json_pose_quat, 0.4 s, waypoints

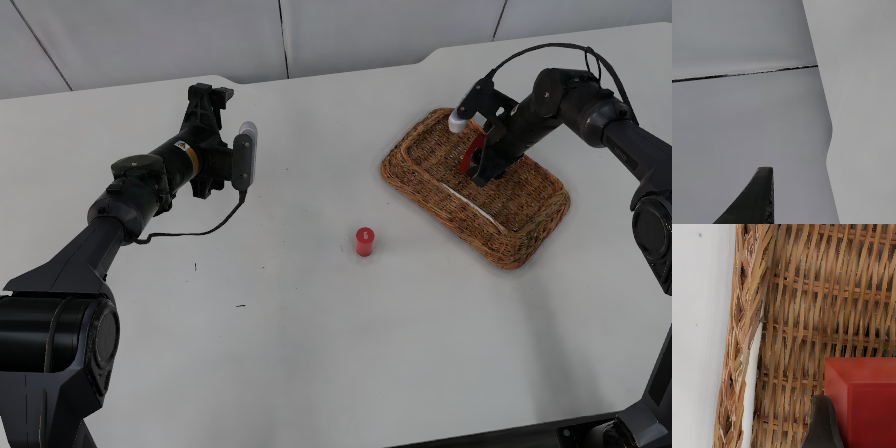R 444 -246 96, 16 21 -96, 72 -69 -4, 49. L 528 144 160, 70 -39 -59, -56 21 -80, 99. Camera 17 61 917, 40 -7 -92, -17 -99 0
{"right": {"position": [0.444, -0.246, 0.096], "rotation": [0.067, -0.913, -0.386, -0.114], "gripper": 0.049}, "left": {"position": [0.528, 0.144, 0.160], "rotation": [0.211, -0.486, 0.748, -0.400], "gripper": 0.099}}

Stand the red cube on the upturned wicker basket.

{"right": {"position": [0.444, -0.246, 0.094], "rotation": [0.067, -0.913, -0.386, -0.113], "gripper": 0.047}}
